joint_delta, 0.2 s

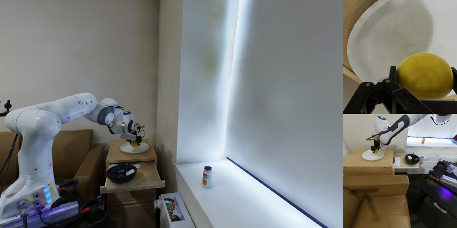R joints 11 75 18 -54 -28 153 10, 814 331 94, 42 18 -89, -39 92 1, 70. Camera -213 -848 609, 79 60 -15, 61 -79 3

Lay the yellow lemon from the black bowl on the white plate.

R516543496545499503494459
